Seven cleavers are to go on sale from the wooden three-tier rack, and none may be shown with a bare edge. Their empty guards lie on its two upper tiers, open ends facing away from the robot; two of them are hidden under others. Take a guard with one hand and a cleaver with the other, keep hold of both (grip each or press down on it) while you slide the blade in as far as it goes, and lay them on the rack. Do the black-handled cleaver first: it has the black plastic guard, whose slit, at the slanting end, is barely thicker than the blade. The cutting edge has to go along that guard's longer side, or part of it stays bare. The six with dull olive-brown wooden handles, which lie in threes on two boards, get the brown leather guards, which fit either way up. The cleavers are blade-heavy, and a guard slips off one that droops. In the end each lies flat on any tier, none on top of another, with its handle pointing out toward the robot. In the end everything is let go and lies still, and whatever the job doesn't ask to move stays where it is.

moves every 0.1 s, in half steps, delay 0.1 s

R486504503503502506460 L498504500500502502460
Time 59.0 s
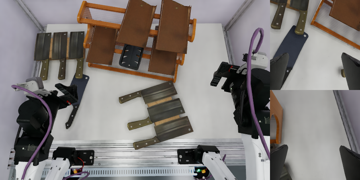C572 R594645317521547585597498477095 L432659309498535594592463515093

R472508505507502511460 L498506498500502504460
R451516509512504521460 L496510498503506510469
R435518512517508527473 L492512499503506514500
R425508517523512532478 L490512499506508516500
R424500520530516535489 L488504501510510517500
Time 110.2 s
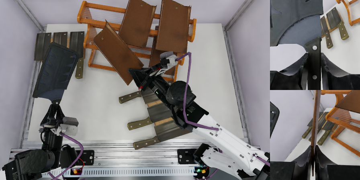C572 R501635319432496573560554559006 L431646288501506600577564496022

R522454502515486492495 L524576500485500512490
R522456502515486490495 L524578502485498514490
R522458500515486490495 L524578502485498514490
R524456500515486490495 L522578502485498514490
R524456500513486491495 L520578500485498514490
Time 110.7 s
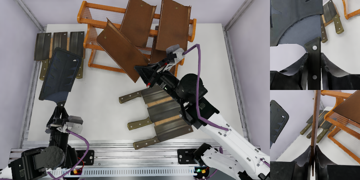C572 R507631320427498568559548565006 L433654288497511599578563495022

R524456500513486491495 L518578500487498513490
R524458500515486490495 L516578500487496513490
R524460500515484490495 L516578498487496513490
R526462499515484490495 L514574499487496513490
R526460499513484491495 L512574499487496513490
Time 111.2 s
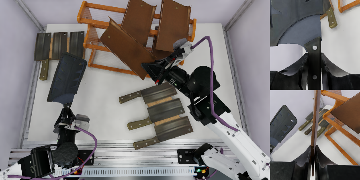C572 R513627321422500562557541571006 L437663289495518598579561493022

R526460499515484490495 L510574497489494513490
R524462498513484491495 L508574497489494513490
R524464498515484490495 L508574497489494513490
R524468498513484489495 L506572495489496515490
R526470499513484489495 L503570494491496513490
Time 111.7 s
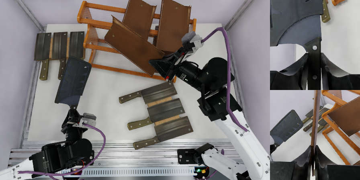C572 R519622322418502557554534577006 L440671289492523597579561493022

R526472501513484489495 L503570494491496513490
R526476503511486489495 L503570494489496515490
R524480504511484489495 L501570494489496515490
R523484506509484487495 L501568492489496515490
R523488510509484487495 L499568492491498513490
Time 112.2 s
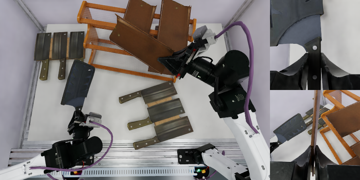C572 R525617321414503552550527582006 L442678289489526596579560493022

R523492512507484487495 L499568490491498513490
R523498512505484487495 L499568490491498513490
R525498510505484487495 L503564490491498511490
R525496510505484489495 L503564492491500511490
R525496508505484489495 L501564490491500509490
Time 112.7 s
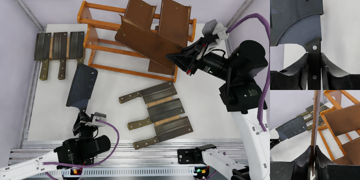C572 R531614322411506546546520587006 L445686289486530594579561492022

R525496510505484489495 L499562490491500509490
R525498510505484489495 L499556490491498509490
R525500510505484489495 L499554492491498511490
R525502508505484489495 L497554492491500511490
R525504508503484492495 L497548494493500511490
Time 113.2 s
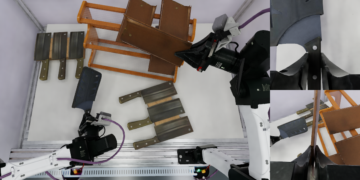C572 R537611323409508540541513590006 L448694289484535592579561491022

R525504508503486492495 L497546494493500511490
R525506508501486494495 L496544496493498513490
R523506508501486494495 L498542498493498515490
R523506508502486496495 L504534502493498511490
R523508506502486496495 L509526505495500507490
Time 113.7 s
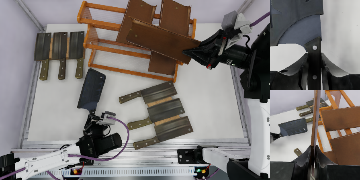C572 R542608323407510536537506593006 L452700289484538591579561489022

R521510506500486496495 L517516510496500500490
R519508506500486498495 L522506516498500498490
R511510505498488498495 L517502512
R509514505496490500495 L513500513497502506490
R506512503496490500495 L509500509497502508490
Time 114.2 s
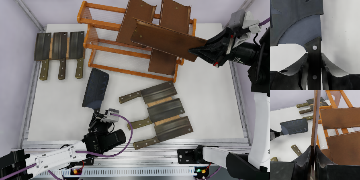C572 R546608324406511532532501595006 L458702292485541590583555489022

R509510505496492500495 L507502509497502508490
R507508507496492500495 L503502506497502510490
R507510507494494503495 L503504506497504508490
R505510508494494503495 L503502506497502508490
R507512509494494503495 L505502506497502508490
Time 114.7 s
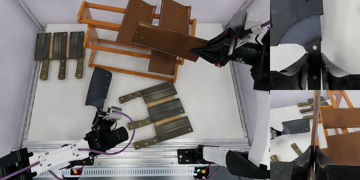C572 R547607323405511531531500595006 L461702294486542590584553489022

R505512510494494503495 L502502504497502508490
R503512510494494503495 L496504500497504510490
R501510508492494503495 L490504499497504512490
R501510508492494503495 L488504497497502512490
R501508508492494503495 L486506497497502512490
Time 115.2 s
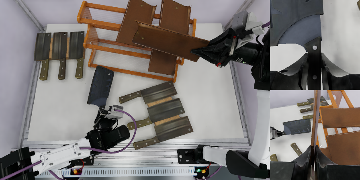C572 R548607323405511530530499595006 L463701295487542590585551488022

R501510510492496503495 L485506495497502512490
R501510510492496503495 L485506495497502512490
R501510508494496503495 L485506495497502512490
R501510508494496503495 L485504495497502512490
R501510510492496503495 L485504495497502512490
R501510510492496503495 L485504495497502514490
R501510508494496503495 L485504495497502514490
R501510510494496503495 L485504495497502514490
R501510510494496503495 L485504495497502512490
R501510510492496503495 L486504523492502519490
R501510510492496503495 L487504554486504523490
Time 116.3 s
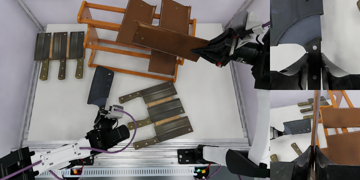C572 R548607323405511530530499595006 L463702295487542590585552488022

R501510510494496503495 L497502573488504519490
R501510508494496503495 L513498575491508513490
R501510508494496503495 L531496571497514506490
R501510510494496503495 L537492571500514502490
R501510510492496503495 L536490581502512500490
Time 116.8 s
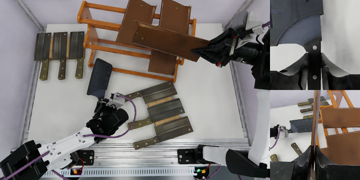C572 R548607323405511530530499595006 L461702308481547586581557487022

R501510510492496503495 L535486589502512498490
R501510508494496503495 L531488569502510496490
R501510510494496503495 L533486573502512496490
R501510510492496503495 L535486575502512496490
R501510510492496503495 L533488575502512496490
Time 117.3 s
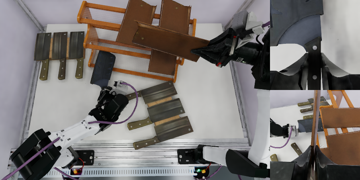C572 R548607323405511530530499595006 L465701323482547586580557485022

R501510508494496503495 L534488583501510494490
R501510510494496503495 L534486583503512490490
R501510510492496503495 L536486577503512488490
R501510508492496503495 L528488584502514478490
R501510508494496503495 L521488586501516470490
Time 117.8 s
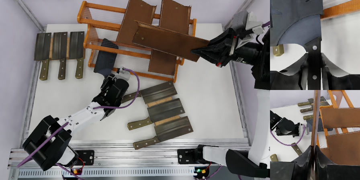C572 R548607323405511530530499595006 L467701337484549586582554484022

R501510508494496503495 L519490570501514472490
R501510510492496503495 L523492566502516464490
R501510510492496503495 L530494557502520458490
R501510510492496503495 L535494553499522450490
R501510510494496503495 L535490549501520444490
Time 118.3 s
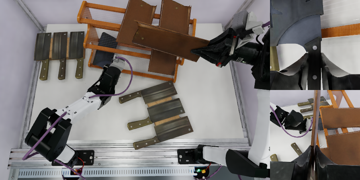C572 R548607323405511530530499595006 L465702347493554584589542481022

R501510508494496503495 L533492533498516442490
R503510508494496503495 L536496519498516442490
R503508506494496503495 L537508506495514448490
R503508506494496503495 L532514501496512456490
R501508506494496503495 L528520495495512464490
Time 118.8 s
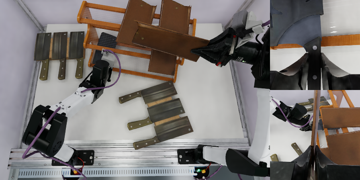C572 R548608324405511529529500596006 L464705352509558581597514478022

R501506506 L523524492495510470490
R500504504 L523520490498510478490
R500504504 L521520486496508482490
R500504504 L521516486497506486490
R500506504 L519516484495504486490
